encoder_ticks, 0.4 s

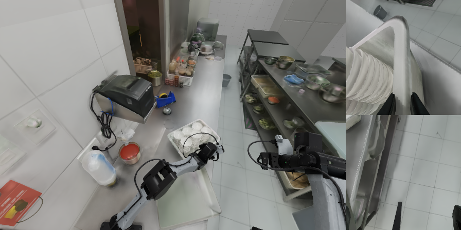R joints -13 76 98 -84 -7 -12, 272 -354 315, 47 1 -88, 0 -100 -1, 98. L joints -49 139 105 4 -20 36, 469 -153 97, 79 -40 -46, -61 -46 -65, 15. Camera -41 70 892, 70 4 -71, 7 -100 2
1896,2918,3166,1088,1971,1914,98,1485,3625,3239,2098,1819,2455,15

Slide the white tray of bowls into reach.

1896,2918,3166,1088,1971,1914,98,1463,3592,3195,2085,1872,2472,0
